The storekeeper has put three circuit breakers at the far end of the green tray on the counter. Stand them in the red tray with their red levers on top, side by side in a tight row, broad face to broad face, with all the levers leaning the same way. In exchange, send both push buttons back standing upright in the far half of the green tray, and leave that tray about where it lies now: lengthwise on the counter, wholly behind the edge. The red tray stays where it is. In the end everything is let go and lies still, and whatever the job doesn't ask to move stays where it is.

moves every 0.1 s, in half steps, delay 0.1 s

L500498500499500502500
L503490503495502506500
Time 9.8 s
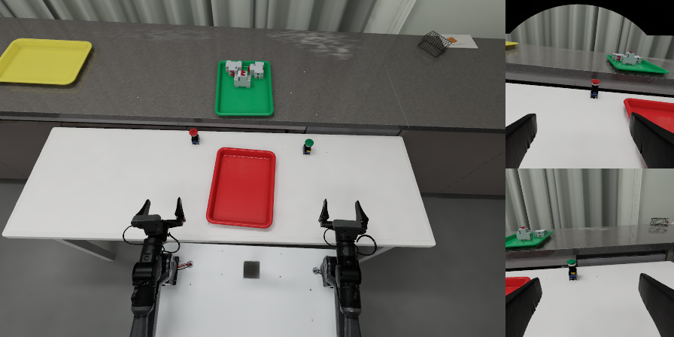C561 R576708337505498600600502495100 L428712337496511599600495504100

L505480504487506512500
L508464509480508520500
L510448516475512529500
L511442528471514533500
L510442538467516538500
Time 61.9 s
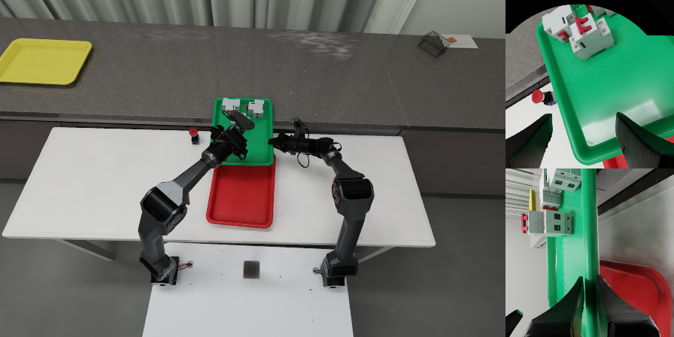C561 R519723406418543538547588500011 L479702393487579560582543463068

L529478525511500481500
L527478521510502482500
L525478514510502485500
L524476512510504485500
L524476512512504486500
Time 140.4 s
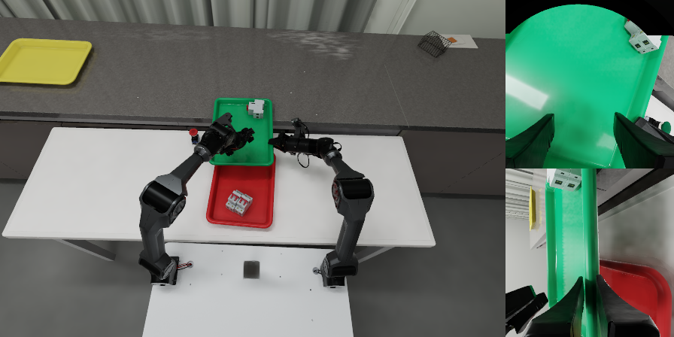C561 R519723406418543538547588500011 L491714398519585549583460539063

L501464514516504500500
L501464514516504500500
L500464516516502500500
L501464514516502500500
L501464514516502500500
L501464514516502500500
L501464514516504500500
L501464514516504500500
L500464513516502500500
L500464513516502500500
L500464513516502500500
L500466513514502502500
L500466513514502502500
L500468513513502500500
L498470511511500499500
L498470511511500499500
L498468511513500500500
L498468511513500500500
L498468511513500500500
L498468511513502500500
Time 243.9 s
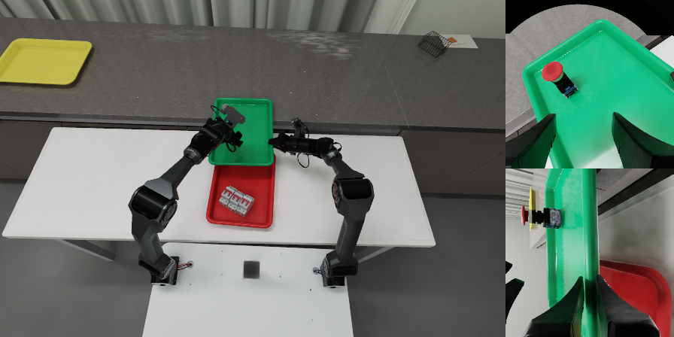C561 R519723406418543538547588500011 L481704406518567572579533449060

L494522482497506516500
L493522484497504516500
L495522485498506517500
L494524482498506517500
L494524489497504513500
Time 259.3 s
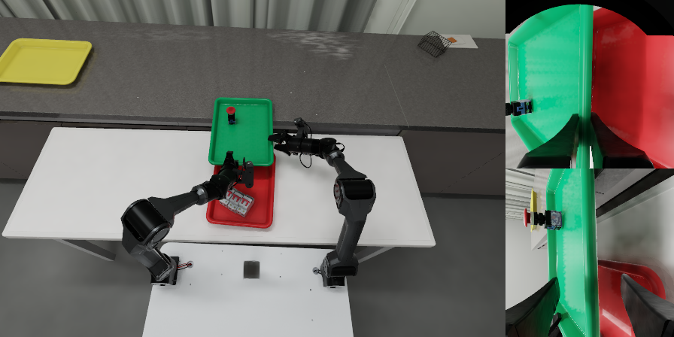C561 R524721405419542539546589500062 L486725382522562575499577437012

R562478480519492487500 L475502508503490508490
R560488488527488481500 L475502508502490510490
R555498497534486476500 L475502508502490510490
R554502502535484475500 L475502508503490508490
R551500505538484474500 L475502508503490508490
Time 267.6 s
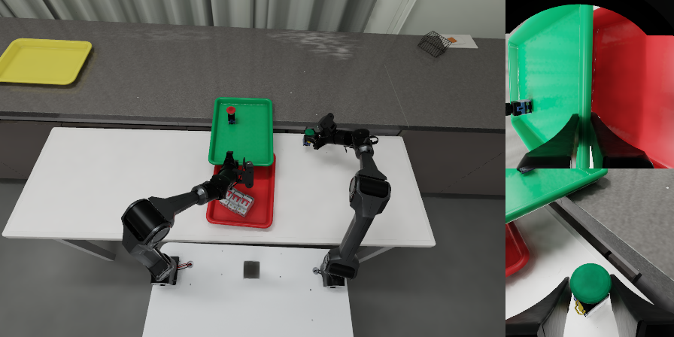C561 R559723419435558549562504578038 L485725382521562576498578437012

R489472504 L475502508502490507490
R496480502 L476502506502490507490
R499482502 L476502506502490507490
R499480502 L476502506502490507490
R500480503 L475502508502490507490
R500480503 L475502508502490507490
R500480503 L476502506502490507490
R500480503 L478502507502490507490
R500480503 L478502507502490507490
R500482503 L476502506502490507490
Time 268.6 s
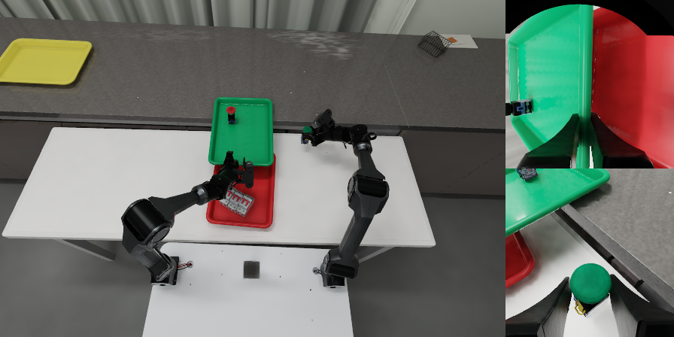C561 R558721419435559548562504578038 L485725382521562576498578437012

R500488503 L476502506502490507490
R500494503 L476502506502490507490
L476502506502490507490
L475502508502490507490
L478502507502490507490
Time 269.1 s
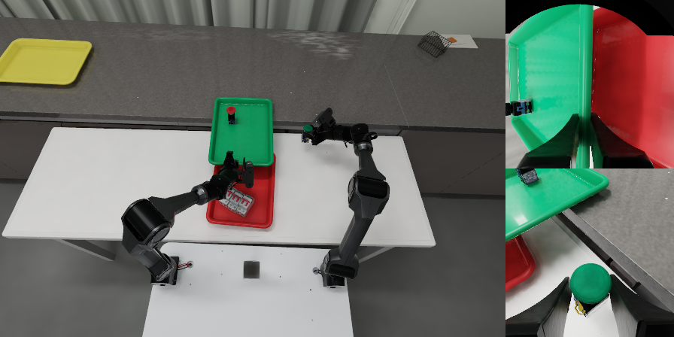C561 R558720419435558549563504578038 L485725382521562576498578437012

L479502506502492507490
R490486512498506499490 L482502506500492506490
R480470520497508497490 L482502506502492504490
R459448533497514497490 L482502506502492504490
R445436542495518496490 L483502504502492504490
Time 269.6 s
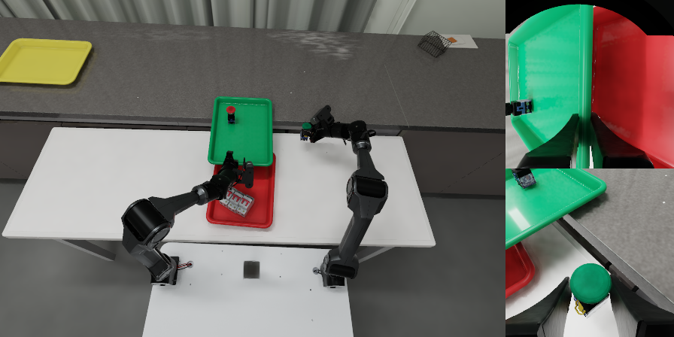C561 R554716421438560550565504576038 L485725382520562576497578437012

R438434547498522496490 L483502504502492504490
R439438550501524496490 L482502506502492504490
R454458545503522497490 L482502506502492504490
R466472539503520497490 L482502506502492504490
R488488529505516497490 L482502506502492504490
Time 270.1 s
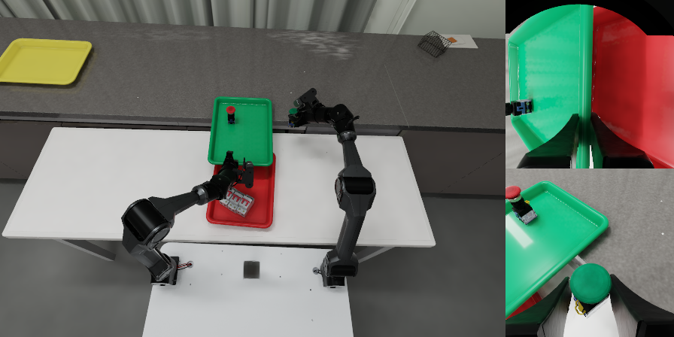C561 R539704428444563554572504570038 L485725382520562576497578437012

R506494526505512497490 L482502506502492504490
R515496523507510498490 L482502506502492504490
R517494523508510497490 L482502506502492504490
R517494520508508497490 L485502505502494504490
R516494519508508497490 L487502502
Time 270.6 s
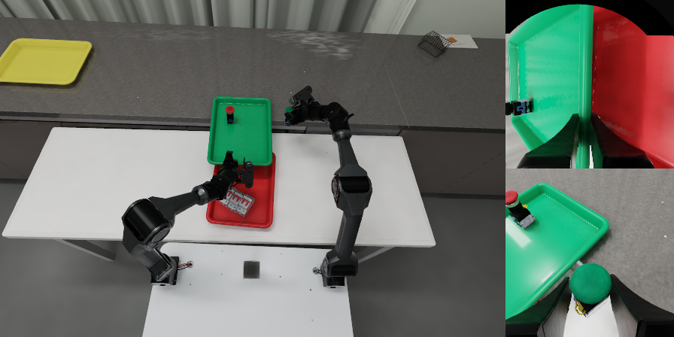C561 R538704428445563555573504568038 L484725383518562577498578438012

R516494519508508497490 L493502502
R516494519508508497490 L494502500
R516494519510508498490 L494502500
R514494520508508499490 L494500500
R514494520507508498490 L494500500
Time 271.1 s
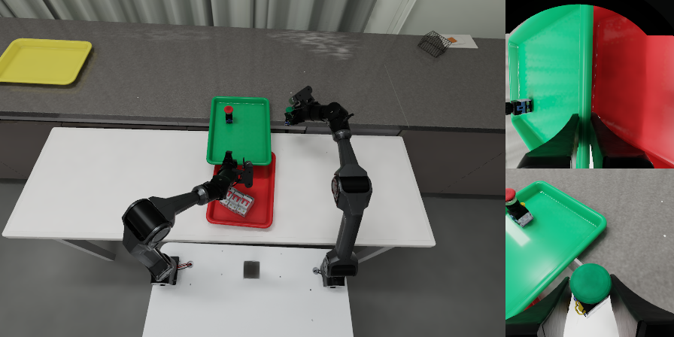C561 R538704429446563555573504568038 L484725383518561577498578438012

R514494517507508498490 L494502500
R514494517507508498490 L494502500
R514494517508508497490 L494502500
R514494517508508497490 L494500500
R514494517508506497490 L494500500
R516494519508508499490 L496500502
R503484524510510498490 L496502502
R488476529511512499490 L496500502
R481472534511514499490 L494500500
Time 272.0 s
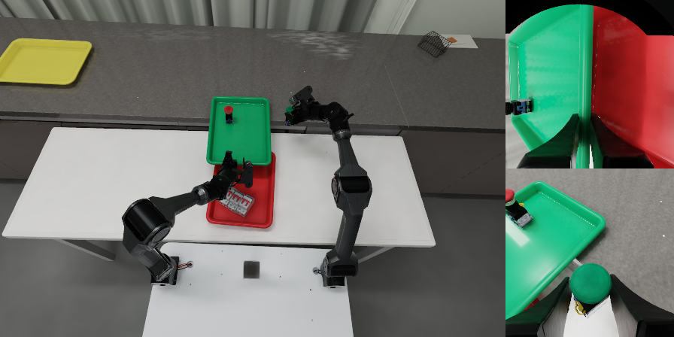C561 R538703429446563556574504567038 L484725383518561577498578438012

R477474533513514498490 L494502500
R484478531513514498490 L496502502
R491480529513514498490 L496502502
R498480530514512499490 L494500500
R501478530514512499490 L496500502
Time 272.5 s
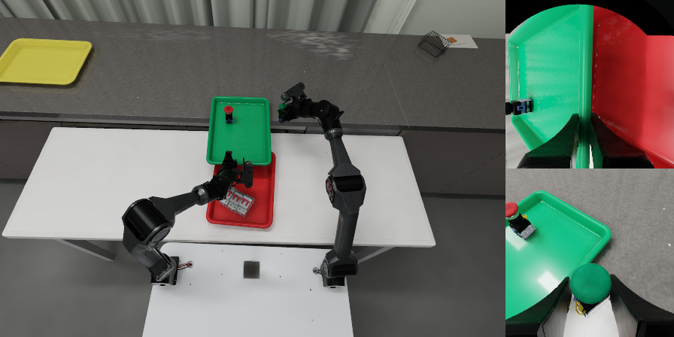C561 R531701431448563557576503565038 L484725383518561577498578438012

R501478530514512499490 L496500502
R501478530514512499490 L496500502
R501478530515512497490 L496500502
R502478528515510497490 L496502502
R508478528515510497490 L494500500
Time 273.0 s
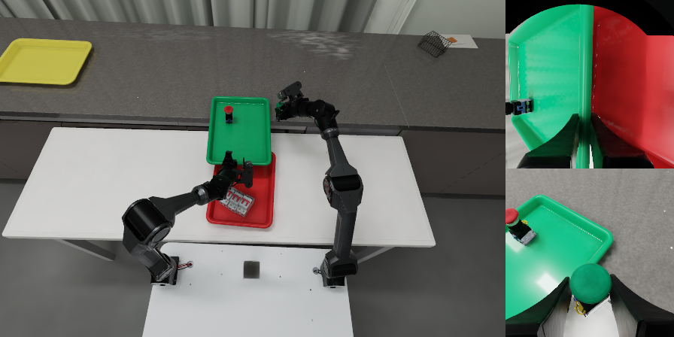C561 R528701432449563559577503564038 L484725383518561577498578438012

R513480527515510497490 L497500500
R515480526515508497490 L496500502
R516480524515508497490 L496500502
R516480524514508499490 L497500500
R516480524514510499490
R516480524514510499490 L497502500
R516480524514508499490
R516480524514508499490 L497502500
R516480524515508497490 L497502500
R516480524514508499490
R516480524514508499490
R516480524514508499490
R516480524514508499490
R516480524514508499490
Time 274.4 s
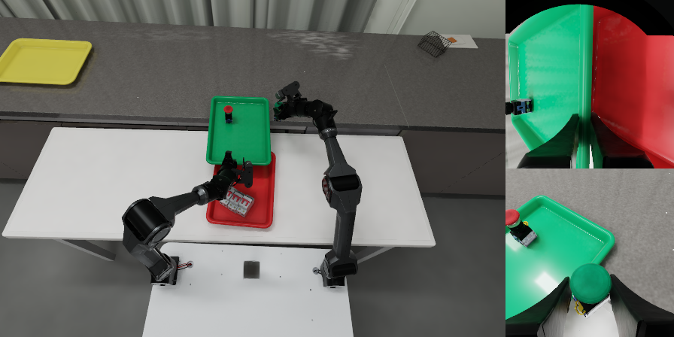C561 R527700432449562560578503563038 L483725383517561577498578438012

R509482523513508498490
R501486520510508498490
R492490512507506498490
R488494508504504498490
R489494506
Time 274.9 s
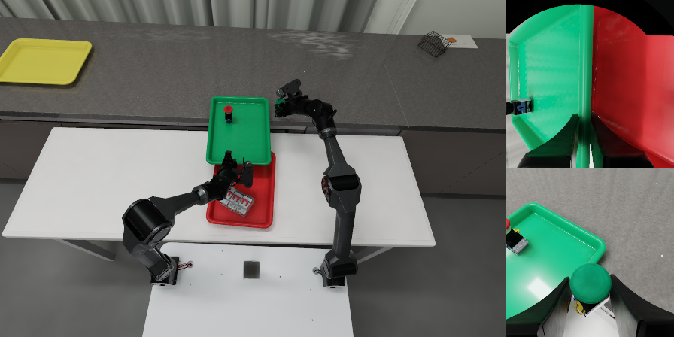C561 R527699435452560564579499561038 L483725383517561577498578438012

R493494505
R499494504
R500494503
R500494503
R500496503
R500496503
R500494503
R500494503
R503494503
R503496503
R500496503
R500494503
R500496503
R500496503
R500494503
R500496503
R483494504504504501490
R465492507504504501490
